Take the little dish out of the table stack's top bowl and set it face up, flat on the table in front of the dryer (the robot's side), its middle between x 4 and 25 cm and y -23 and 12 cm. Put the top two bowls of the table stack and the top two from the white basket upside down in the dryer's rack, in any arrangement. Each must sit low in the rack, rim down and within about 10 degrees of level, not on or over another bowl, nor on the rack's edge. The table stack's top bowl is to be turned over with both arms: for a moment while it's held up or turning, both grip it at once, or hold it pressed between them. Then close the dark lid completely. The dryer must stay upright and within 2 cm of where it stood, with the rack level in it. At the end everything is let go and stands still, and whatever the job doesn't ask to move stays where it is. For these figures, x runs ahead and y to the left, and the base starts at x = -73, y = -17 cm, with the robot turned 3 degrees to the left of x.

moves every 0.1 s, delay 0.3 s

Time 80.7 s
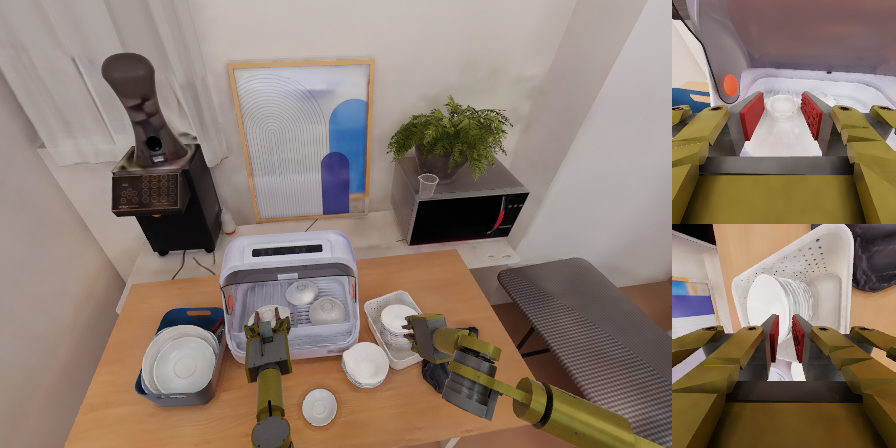C541 R544698367490582556516557420016e615640275 L451688378479538590597500523043e410648251 E500541

R499505504e484508487 L485515534
R498504501500500500490 L487518530
R499501500500500500490 L488522527
R500500500500500500493 L492521521e499487529
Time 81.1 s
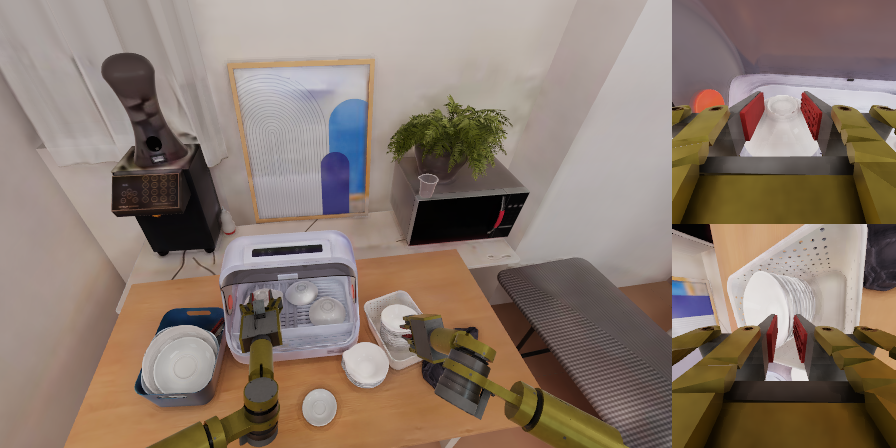C541 R544701369489582557516558420017e610642271 L443693395479538590597500523043e406645266 E500541

Re491504492 L494516517e500487526
R500501501e489504491 L496513510
R499504502 L499509506
R500502503500500500495 L500507503
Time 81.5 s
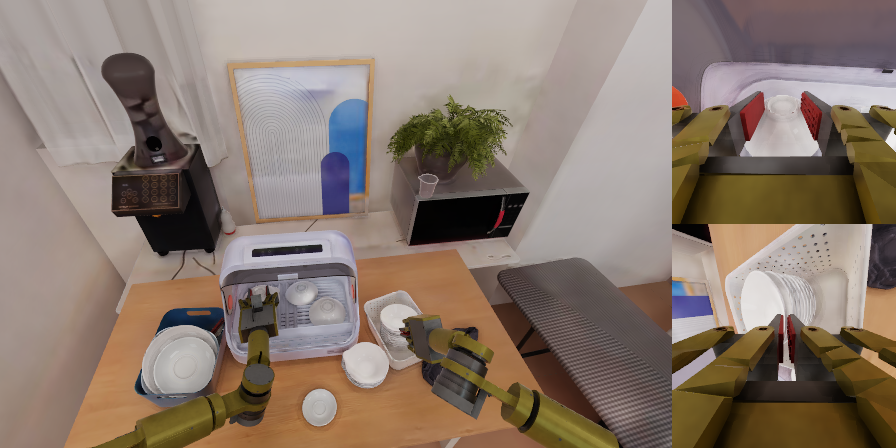C541 R544702370490582557516558420004e608643269 L438703405479539590597500523042e406640277 E500541

R500500501500500500495 L500505502
R501496499497500499500 L500502501499500500514
R501494497494500499496e486498506 L500500500499500499513
R500491499494499499496e485498508 L500500500500500499510
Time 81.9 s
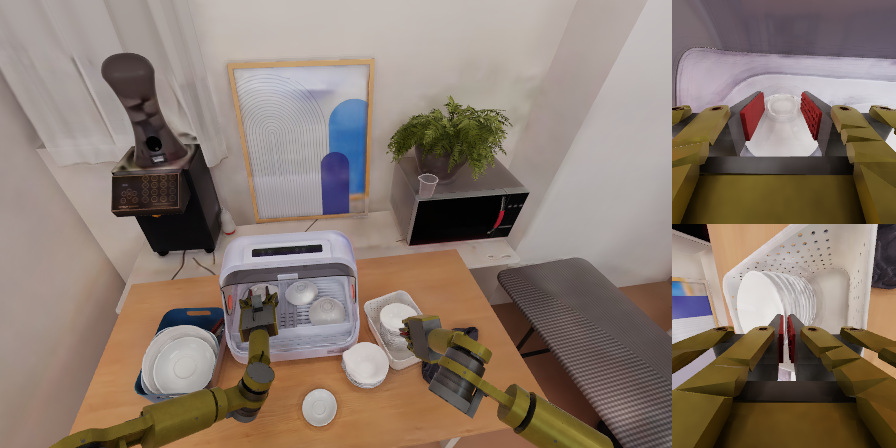C541 R543703370489582557515558420004e606644268 L438706408478538590597500523042e408638282 E500541

R500492498494500499496
R500495499496500499514
R499498500499500500512
R499499501501500500511
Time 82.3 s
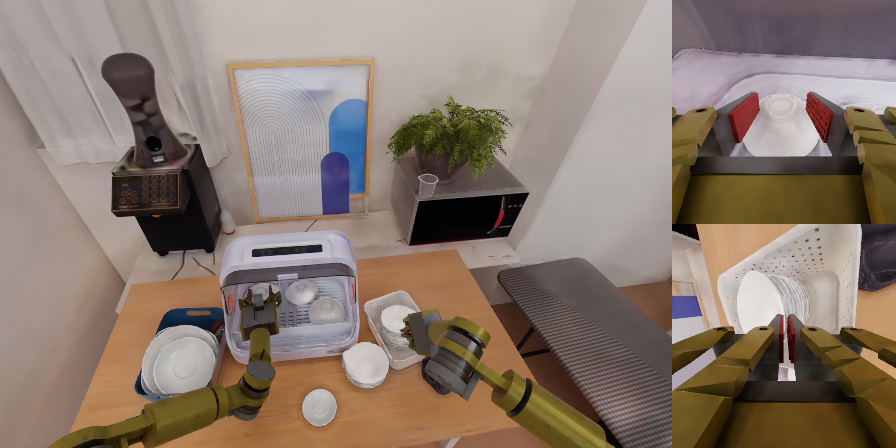C541 R544701368491586549516550415004e603643271 L439706408479539590597500523054e408637283 E500541

hold
hold
hold
hold
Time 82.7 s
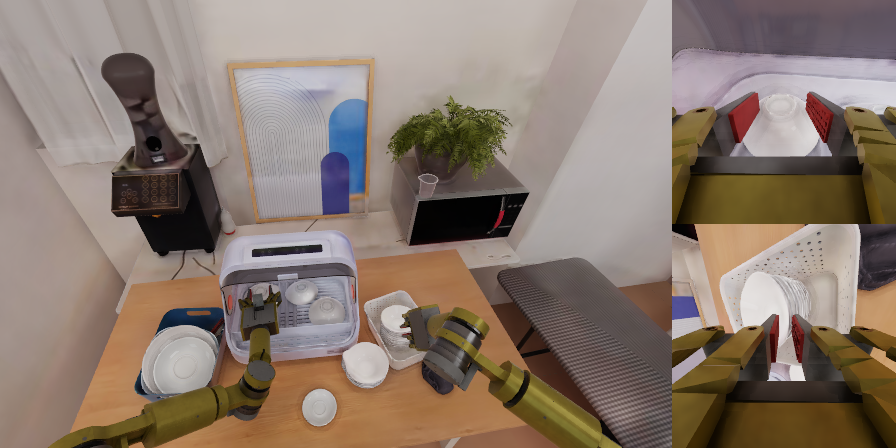C541 R544700369491587548516549414014e601643273 L439706408479539590597500523054e408637283 E500541

hold
hold
hold
hold
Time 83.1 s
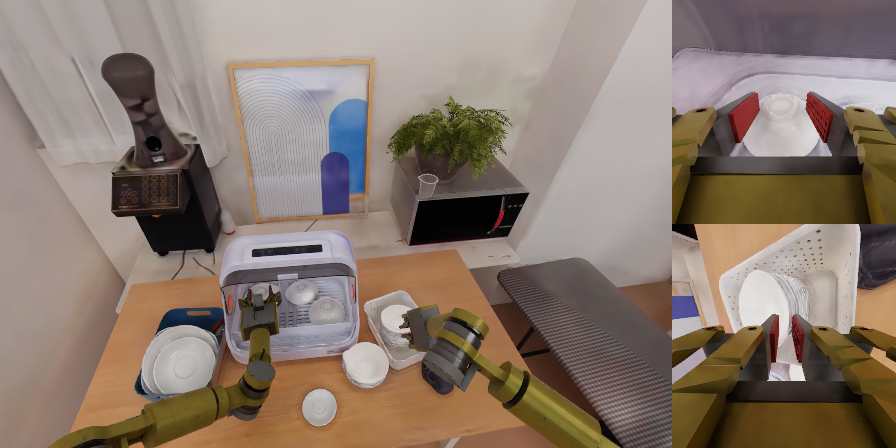C541 R544700369491587548516549414014e601643272 L439706408479539590597500523054e408637283 E500541

R500501500502500501494
R500503501504500501494
R501505500505500501495
R500505500506500502500
R499505501503500501500
R499505502
R499502503501500500494
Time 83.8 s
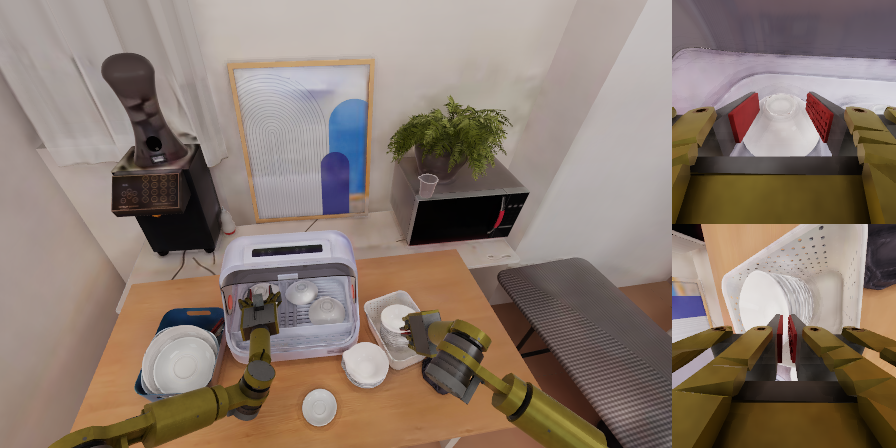C541 R544701369490584553515554417006e603644269 L439706408479539590597500523054e408637283 E500541

R500500501501500500494
hold
hold
hold
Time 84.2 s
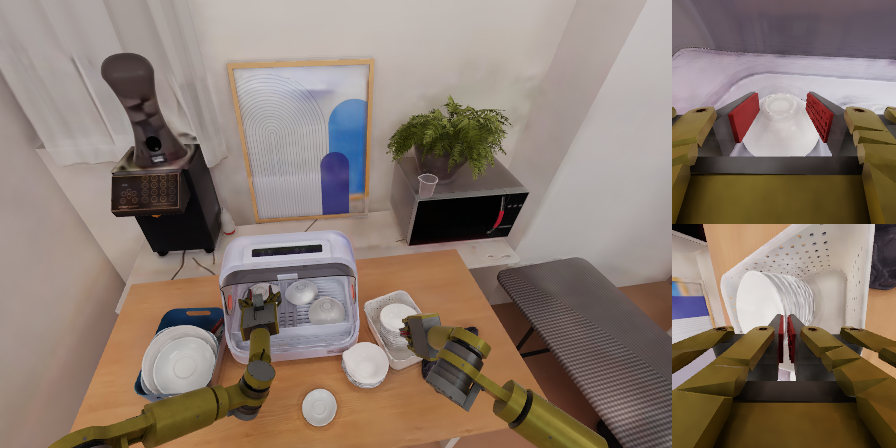C541 R544703370490583555516556418004e603645267 L439706408479539590597500523054e408637283 E500541

R499491499
R499484497
R499477497e494501497
R500472497e492501498
R500484498
R499496500
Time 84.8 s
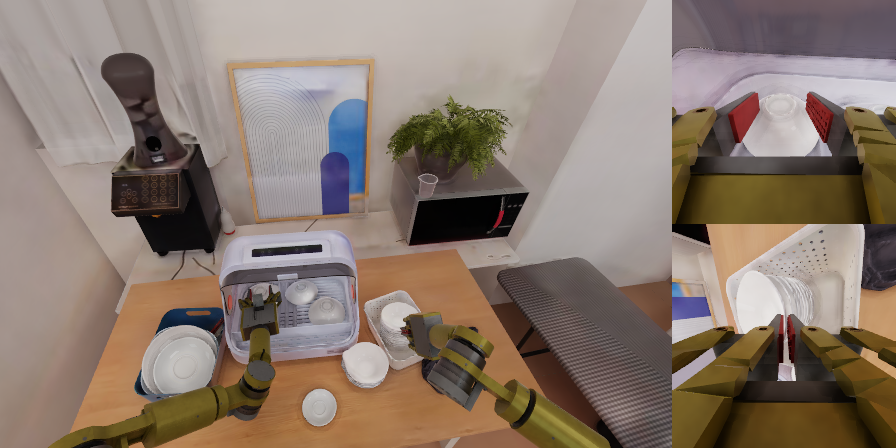C541 R544699369490583555516556418004e603645267 L439706408479539590597500523054e408637283 E500541

hold
hold
hold
R497494494499503509496 L501491496
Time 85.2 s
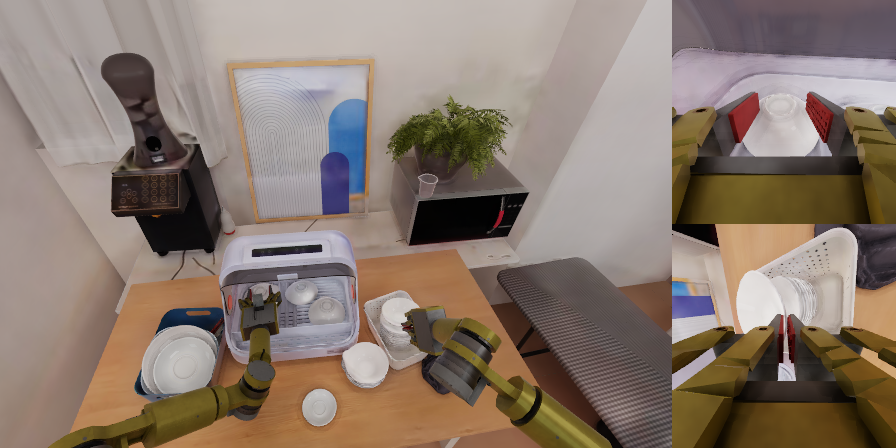C541 R543693368490583555515556419004e601645266 L439706408479539590597500523054e408638282 E500541

R494488488497507518496 L502483492
R493489485496508520496 L507478479
R491489485497508520496 L510477466
R488492484497508520496 L513479459
R484495483496508520496 L514478457500500498500
R481498481496508520496e489505463 L518483455499500496500
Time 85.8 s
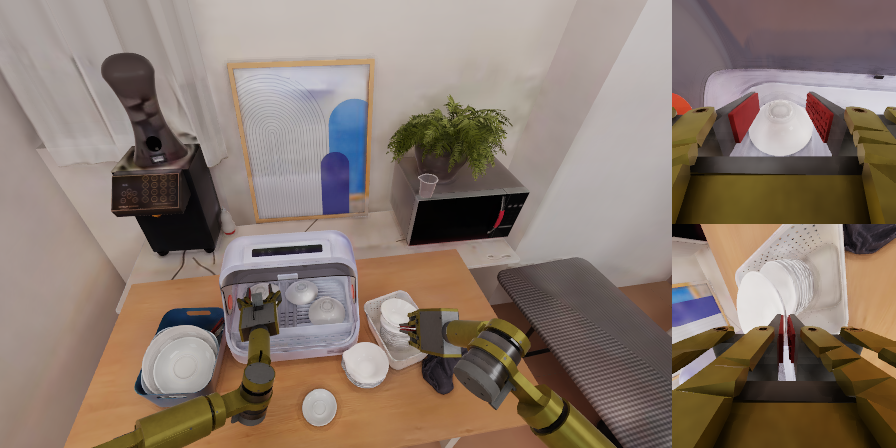C541 R540688364474580554494554416004e602647259 L440699402479538590597500523054e405642275 E500541

R478499482497508520496e488504461 L520485454499500494500
R477501480496508520496 L522488454499501492500
R477500480496508519496 L523491454498500491500
R477500481496508519496 L521493459497500489500
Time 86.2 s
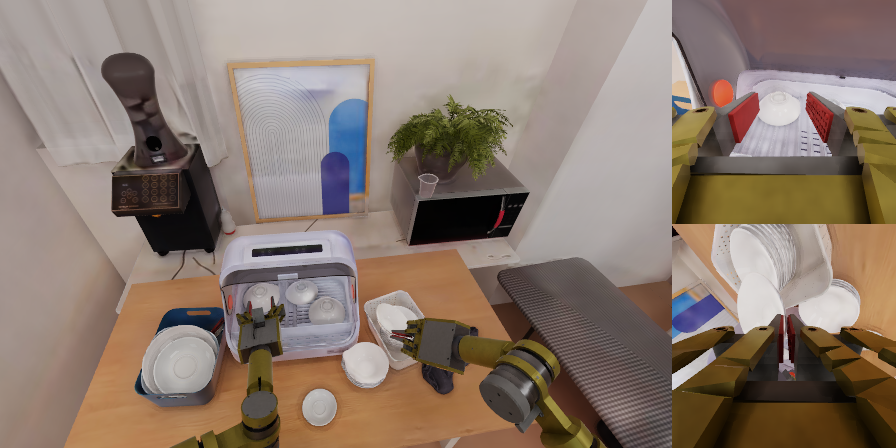C541 R532686357457572555468544416004e600649244 L447690383480540590597496523054e404647259 E500541

R477501480496508520496 L520495464498501487500
R477500481496508520496e501495467 L517497472498500484500e503501463
R477501480496508520496e503494470 L514500477496500482500e502500464
R477500481497507519496 L511500482496500480500
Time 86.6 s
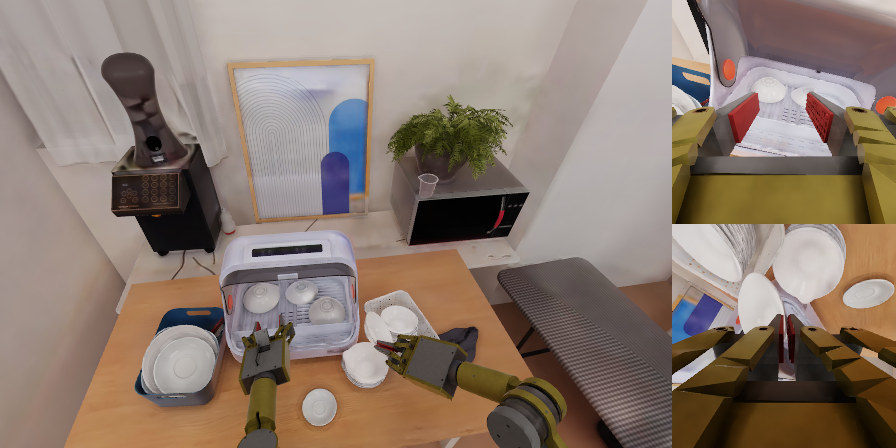C541 R522685349443559558447527420004e596649228 L456685365487544589595481523054e404650245 E500541

R477502480496507519496 L510500485497500479500
R477500481496508520496 L510500485497500479500
R477500481496508520497 L510500486496500479500e492497474
R477500481496508520497 L509500486496500480500e493496473
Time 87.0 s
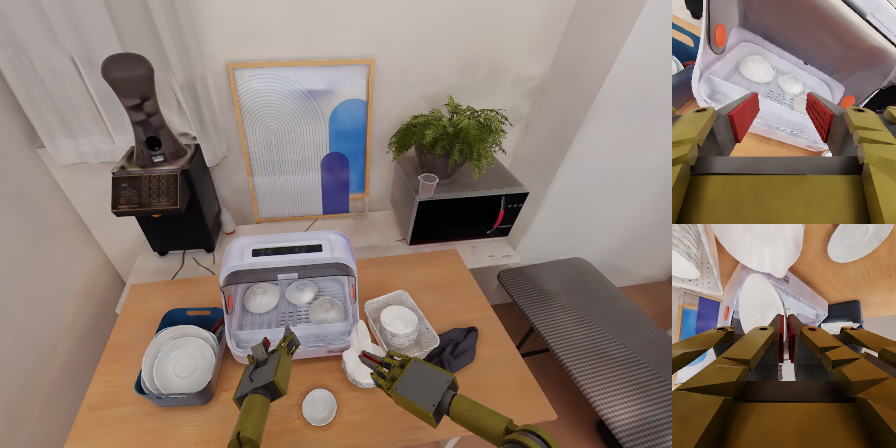C541 R513684343436544562434508426003e595647216 L462684357499550587588459524054e403650234 E500541

R477500480496508520497 L509501485497499479500
R477501480497507519497 L510501485497500479500
R476501481497507519497 L509501485496500480500
R486501489498504510497 L509500486497500480500e490493478
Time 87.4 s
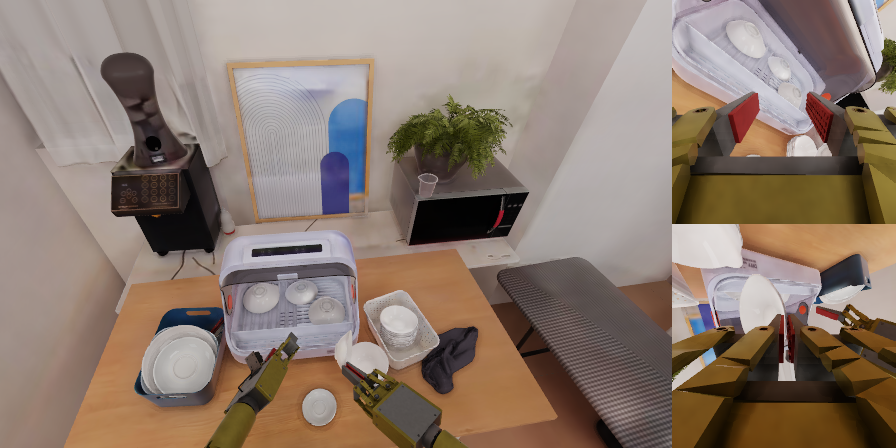C541 R501683335433524570426478436003e595644207 L467683350518552584567431528054e398649223 E500541

R495501495 L509500486497500479500e491492476
L509500486496500479500
L509501485496500479500
L505501492499500489500
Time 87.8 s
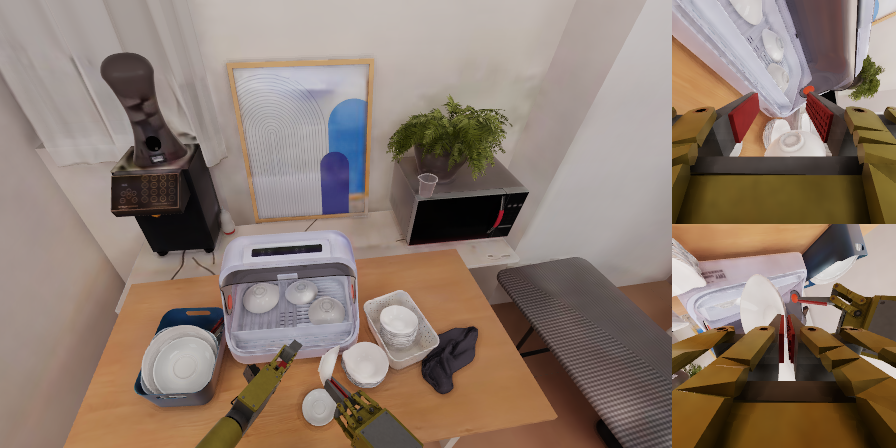C541 R493684328434513574428460443003e599645209 L472683344535547581542415531054e392647215 E500541

L500501498
hold
hold
hold
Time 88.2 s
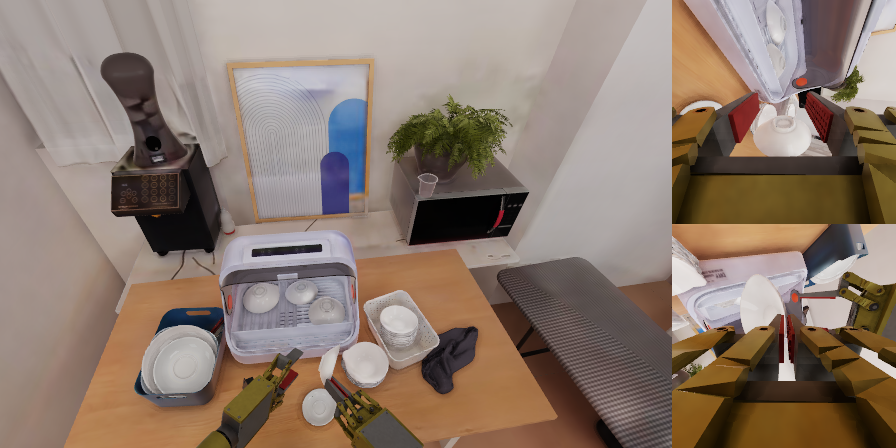C541 R493684328434513574428460443003e599645209 L475683340545541580521409535054e390644208 E500541

L511503502499502501496
L522505505499504501500
L523504506499505500500
L520504505499504500500
L517502503
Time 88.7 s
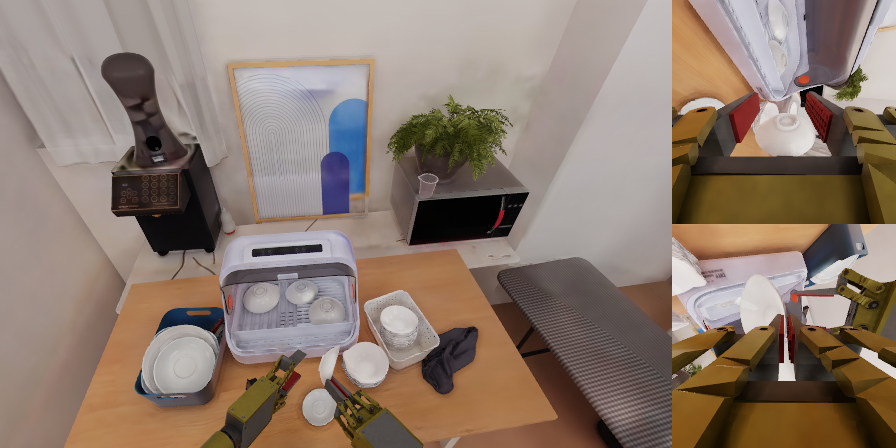C541 R493684328434513574428460443003e599645209 L478685340546542578523409536051e390645210 E500541

L514502501500502500500
L510501499
L508501499
L505501499500500500494
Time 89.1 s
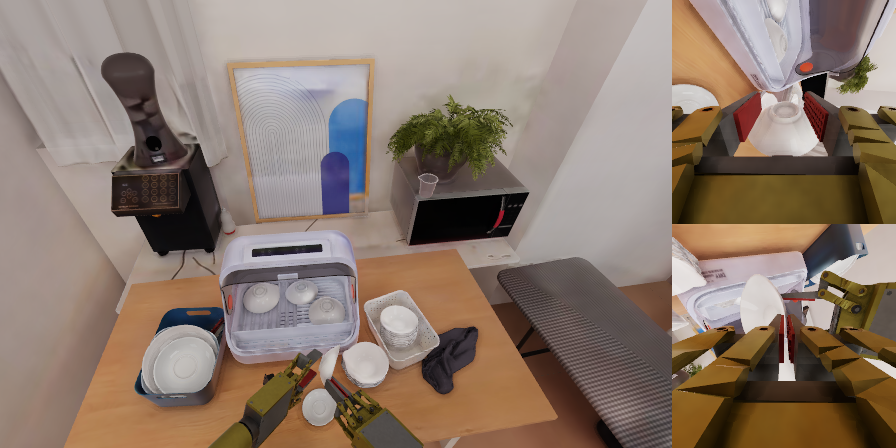C541 R493684328434513574428460443003e599645209 L485686341549543576524410536049e392647216 E500541

L501499500500500501494
L500499500500500500488
L501500500500500500488
L501500500500500500488
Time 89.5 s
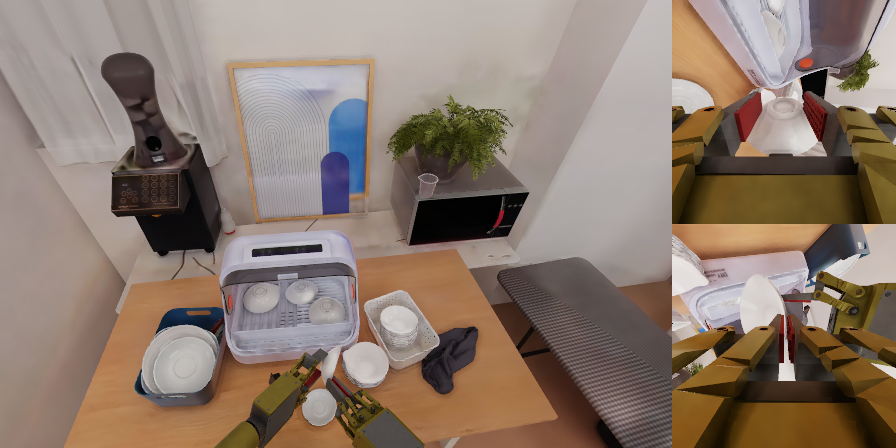C541 R494684328435513575428460443003e599645209 L488687341550543575525410535048e394648217 E500541

L500499500500500500488
L500500499500500500494
L501500499500500500494
L500500500500500500494
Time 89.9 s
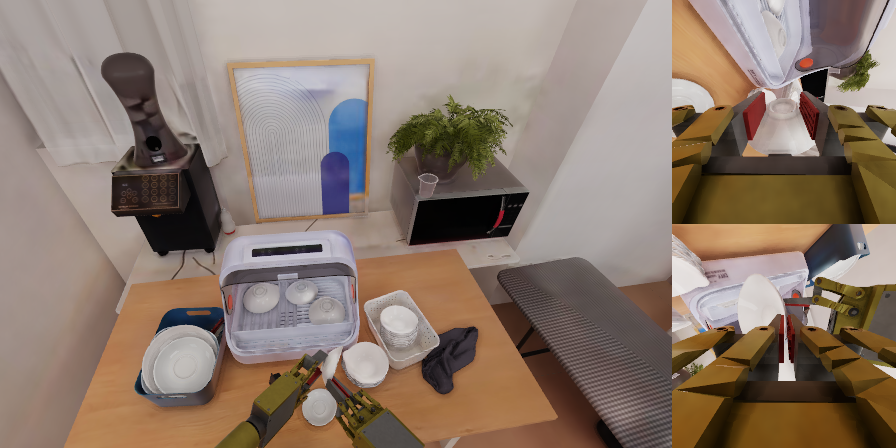C541 R494684328435513575428460443003e599645208 L488687341550543575525410535039e394648217 E500541

L500499500500500500504
hold
hold
hold
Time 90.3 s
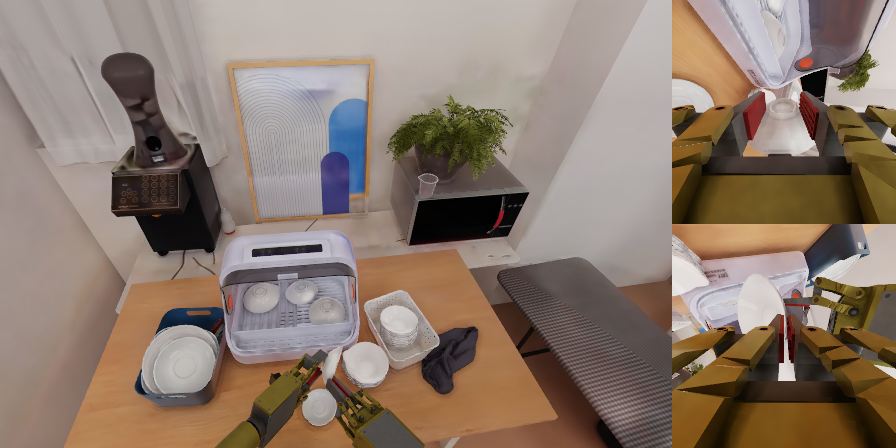C541 R494684328435513575428460443003e599645208 L488687341550543575525410535039e394648217 E500541

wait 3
R500500500500500500520
R500500500500500500520
R500499500500500500518
R501500501500500500505
hold
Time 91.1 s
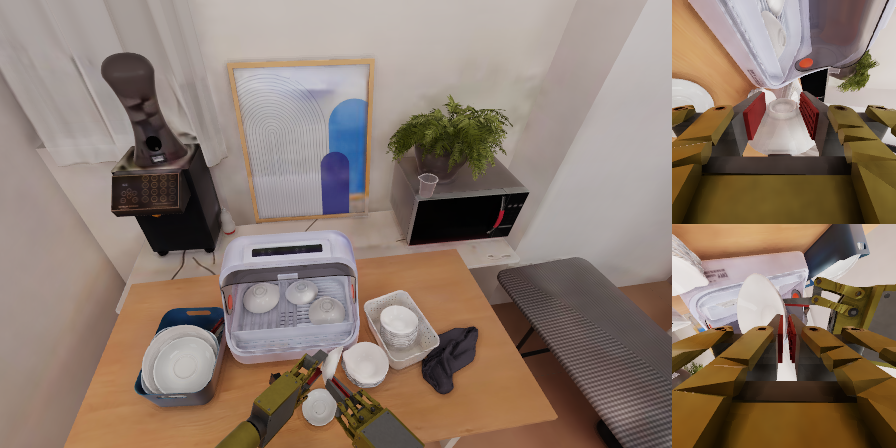C541 R494684328435513575428461443011e599645208 L488687341550543575525410535039e394648217 E500541

hold
hold
hold
hold
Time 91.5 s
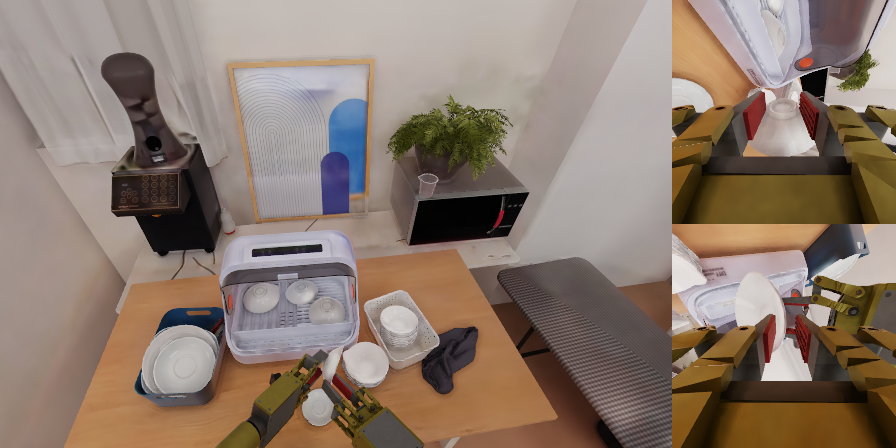C541 R493683329434513574428461443022e599645208 L489687341550543575525410535039e394648217 E500541

R509498492
R517496484
R527496491501497494540 L480495505502500506500
R533495503502495488540 L460490510504501511500
R541492513503495485540 L464490512505502514500
R542492517502494483530 L474495511505502517500
R542493518503493482519 L484497512505501519500e506502511
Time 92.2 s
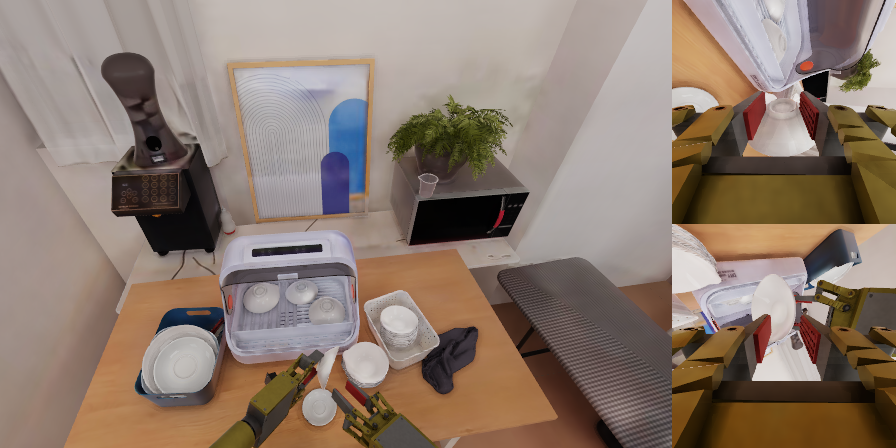C541 R502682325433516572428466440042e605643204 L483686342548545576530411534039e391648219 E500541

R542492519503494483510 L493499512506501519500e518503507
R542491519503494483500 L495500511506501519500
R541491518504493482500 L495500511506502520500
R526494511505493486500e579479558 L495500512506502520500
